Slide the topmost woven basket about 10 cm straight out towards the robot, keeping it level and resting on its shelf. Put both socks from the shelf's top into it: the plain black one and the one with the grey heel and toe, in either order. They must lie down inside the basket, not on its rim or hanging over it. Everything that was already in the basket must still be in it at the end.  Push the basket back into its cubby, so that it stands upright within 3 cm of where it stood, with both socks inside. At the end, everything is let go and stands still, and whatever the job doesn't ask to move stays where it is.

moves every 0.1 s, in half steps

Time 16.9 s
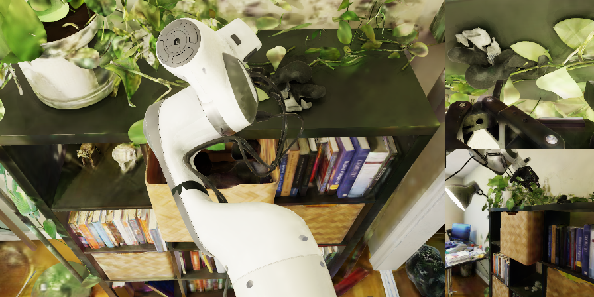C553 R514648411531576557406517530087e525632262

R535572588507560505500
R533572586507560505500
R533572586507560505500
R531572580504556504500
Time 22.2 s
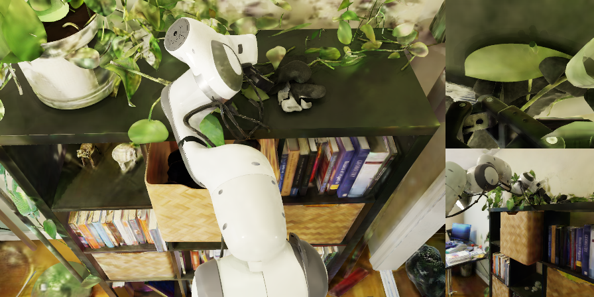C553 R531675442556572541440501580086e518654300

R506510503503504497460
R507510505503504497460
R507514505501504499460
R505516506501504499460
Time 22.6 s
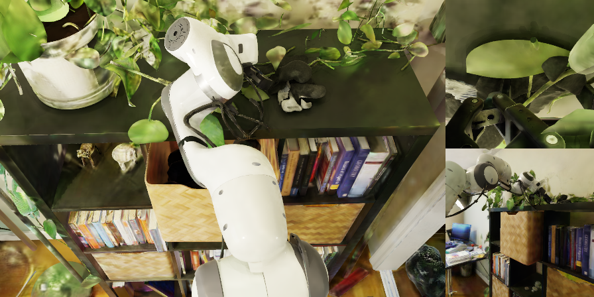C553 R531675442556572542440500580073e518654299

R504516504501504499460
R505516506501504499460
R505516506
R505516506
R505516506
R505516506
R506500500
R506484497
R506464492
R505444487
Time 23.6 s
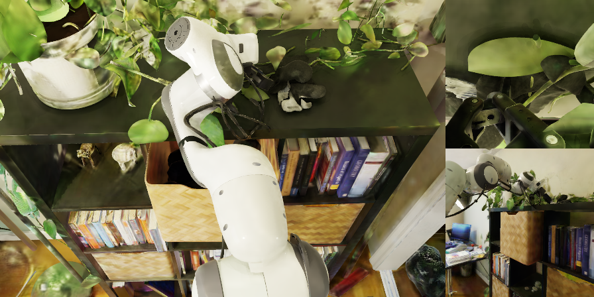C553 R531674442556572542440500580073e518654299

R503430486
R499426487
R496444493
R493464498
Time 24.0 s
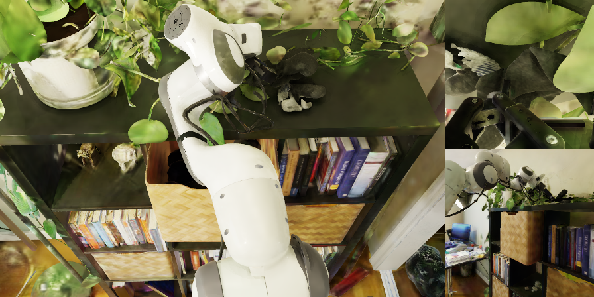C553 R532665439556571542441500581073e518653299

R493482504
R494490505
R494490505
R494488508
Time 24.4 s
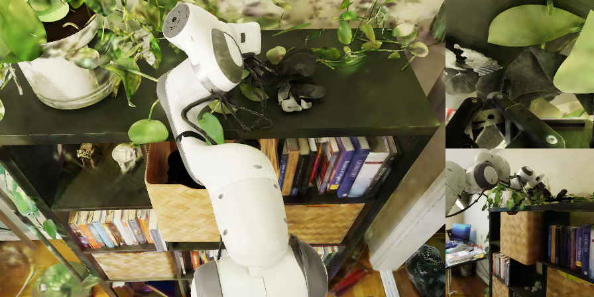C553 R532666439557572540441501581073e517654299

R497482508
R498478507
R501478504
R501484501
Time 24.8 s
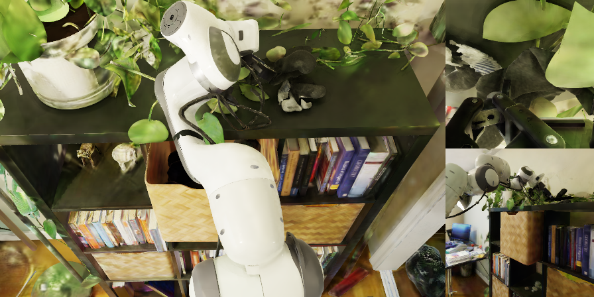C553 R531664440557571541441501581073e516656301

R501492501
hold
hold
hold
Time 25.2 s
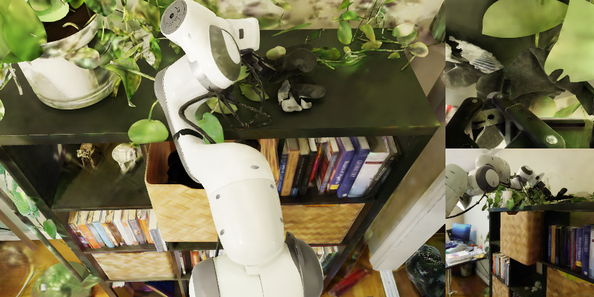C553 R531663440557571541441500581073e516656301

hold
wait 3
R495484477500494500490
R490470457500486500490
R481458433499480501490
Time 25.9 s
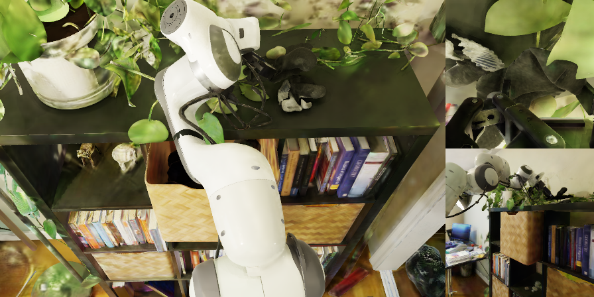C553 R531661439556571543439500579073e517654299

R474452413499474501490
R467456397497472503490
R472476414497478503490
R465492409491472505490
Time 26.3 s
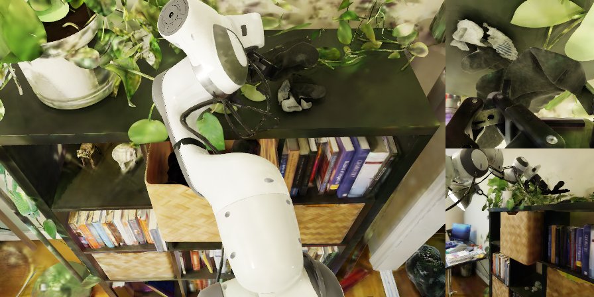C553 R528653429551572547432500573073e520643286

R460502409487464507490
R466506425490468507490
R464506416490466507490
R460506409488464508490
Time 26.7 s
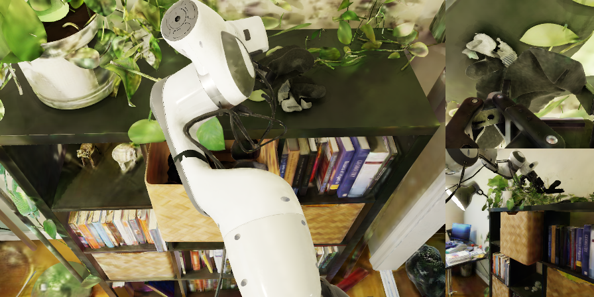C553 R524652421542576549423502563073e522637276

R462508415490466507490
R460506409490464507490
R457508403488462508490
R461510414490466507490
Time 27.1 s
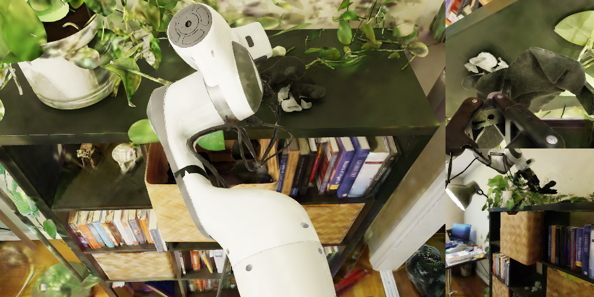C553 R517651408529582549412502547073e525633264

R460508409490464507490
R457510406488462505490
R461510414491466505490
R461510408488466505490
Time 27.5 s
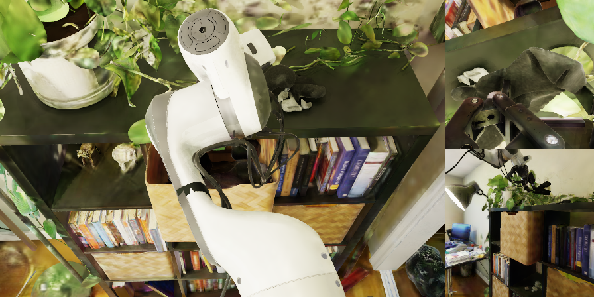C553 R512650399518586548406501533073e527631256

R459512402487466507490
R464514408487470504490
R464516402484474504490
R466518398480476502490
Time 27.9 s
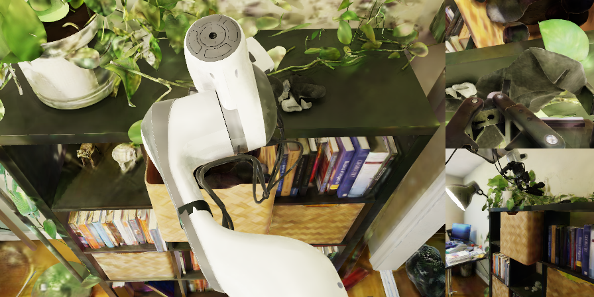C553 R506650386507590543401500516073e529630247

R463518392479476501490
R472516417483484499490
R474518415483482499490
R472524411480480499490
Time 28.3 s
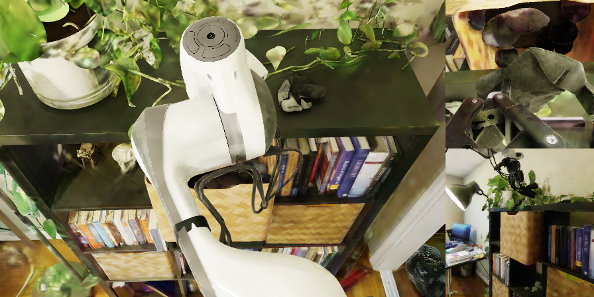C553 R501651376503594535400500508073e530630244

R470528405479478501490
R474544418470484500490
R479562433462488500490
R487584463455494498490
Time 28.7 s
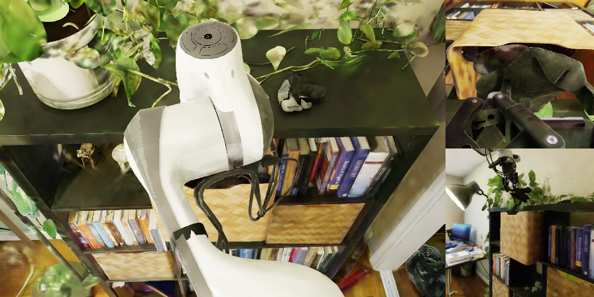C553 R497657362499598518400499497073e531630243

R495596491451496497490
R497572508465498497490
R498572521463500499490
R499572520459502497490
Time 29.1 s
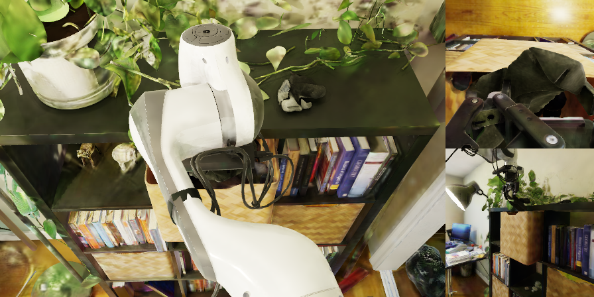C553 R496670362499600497400499496073e528631253

R501554516468502497490
R500558530479502498490
R501562540487502498490
R502566550501502499490
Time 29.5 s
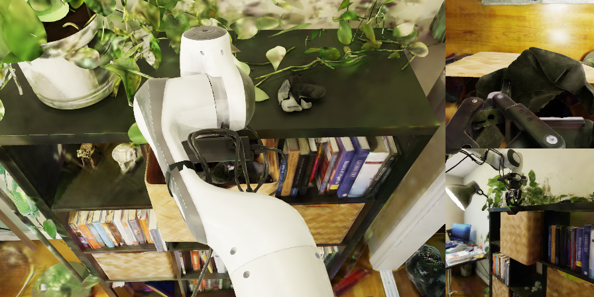C553 R496680366500599485400499495073e525633263

R503568562516502499490
R504554554520502501490
R505556553524502500490
R508558556531502498490
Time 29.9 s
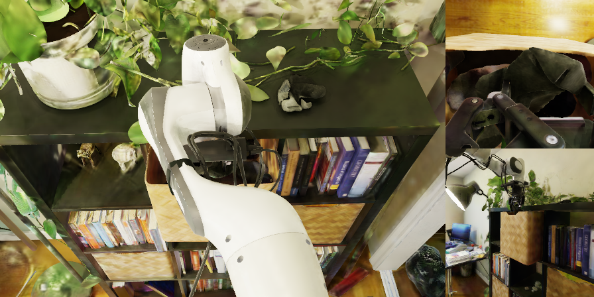C553 R494688376498600493400498496073e524633265

R510550543527502497490
R511544533533502497490
R510534529540502496490
R507528529548502496490
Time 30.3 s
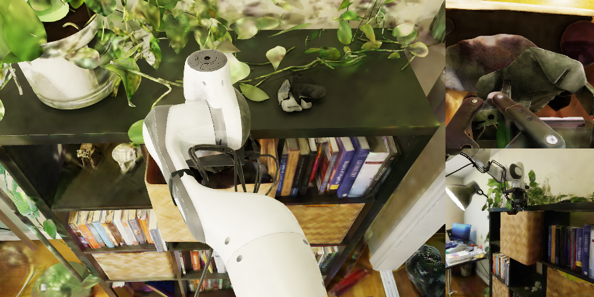C553 R493694386497599510400497495073e525633263

R502526523554502496490
R497528517554504496490
R492528512555504498490
R487534504544504497490
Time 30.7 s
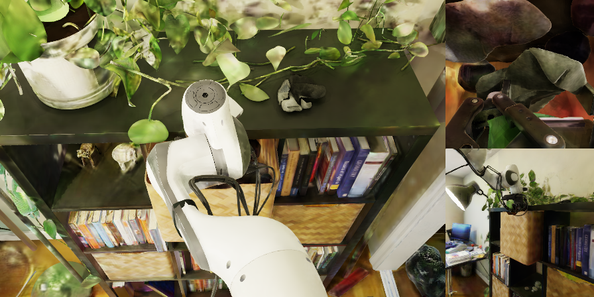C553 R492697394497594535400498495073e527631256

R482538495533504497490
R469548485517502498490
R463554480507502499490
R461556476499502499490
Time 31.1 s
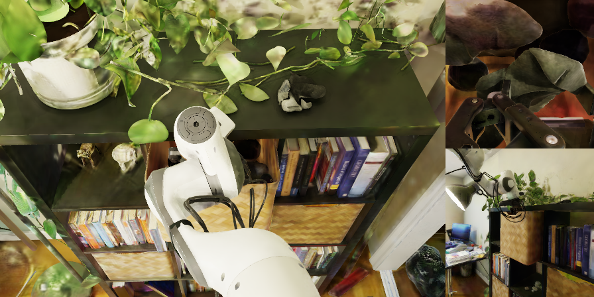C553 R488703394497591541400499495073e527631254

R465554480494502497490
R475542485496502496490
R482538484489502497490
R488534478483504497490
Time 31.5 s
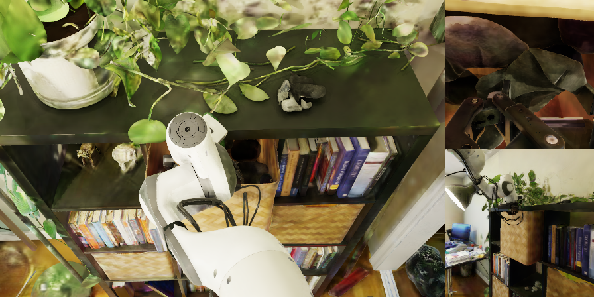C553 R485710392497593537400499495073e526631256

R490530477480504496490
R487524480482502498490
R486516485486502499490
R488516487486500499490
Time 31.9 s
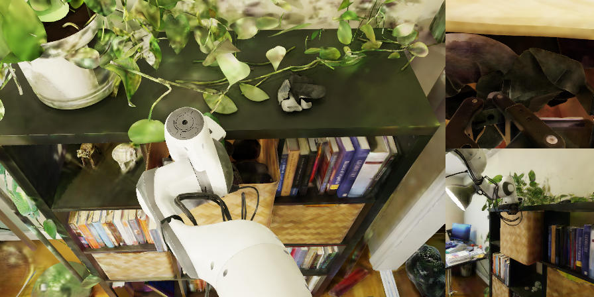C553 R484713390499596529400500497073e525632259

R488516487486500499490
R488518484486500499490
R488520484485498498490
R489518485487498498490
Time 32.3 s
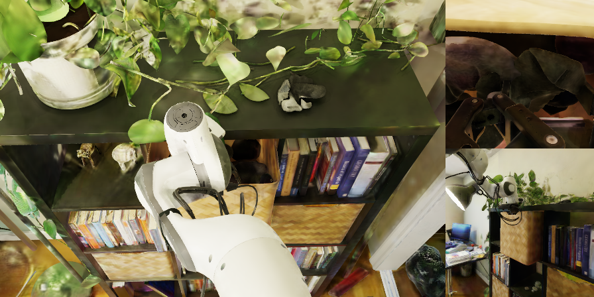C553 R484714389499597524400499497073e524632261

R491514487492498500490
R492512488
R492510488
R495510488
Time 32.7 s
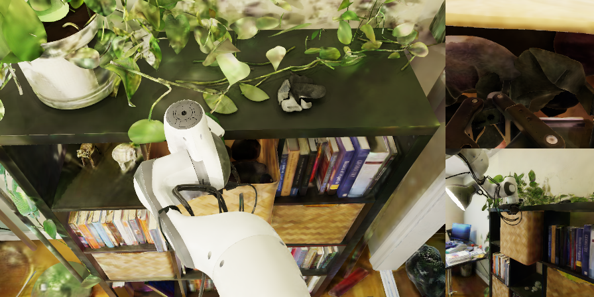C553 R484715389498598522400499496073e524632262

R495510488
R493510490
R495508491
R497506494
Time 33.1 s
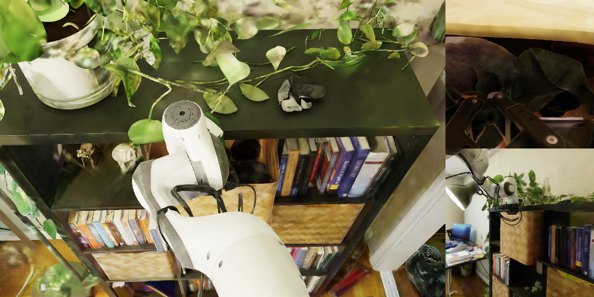C553 R483715388499598521400499496073e524632262

R499506496
R501506499
R501504499
R501504499
R501504499500502500515
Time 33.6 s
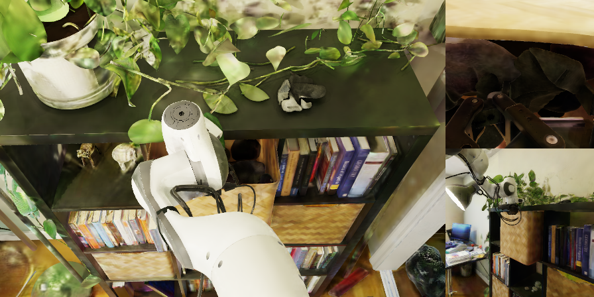C553 R483715387498598521400499496073e524632262

R501504499500502500515
R501504499500502500515
R503502500500502500510
R506498500
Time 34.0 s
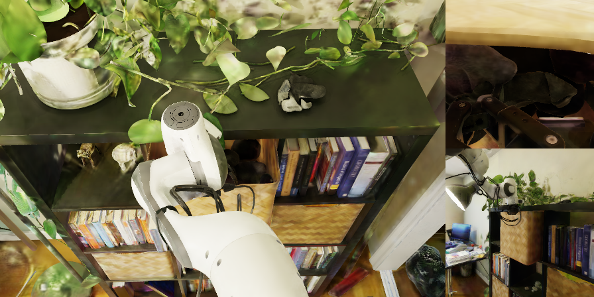C553 R482717387498598520400499496088e523633262

R506494500
R504494499
R503494500
R503494500
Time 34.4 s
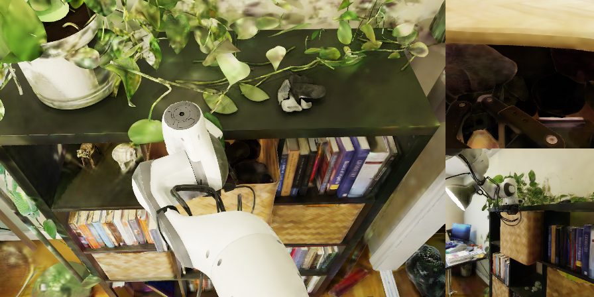C553 R483717387498598520400499496088e523633262

R501494499
R501496499
R501496499
R504474496
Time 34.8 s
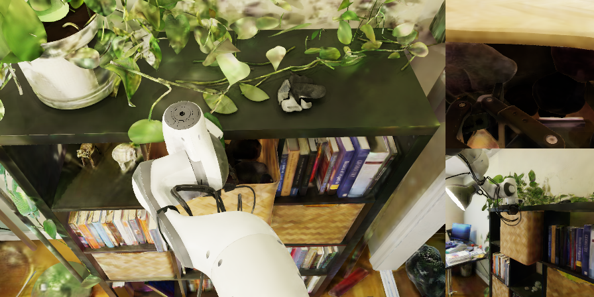C553 R483716387498598520400499497088e524632262

R506450492504500499500
R508420488
R511396485504498499500
R513384488506498497500
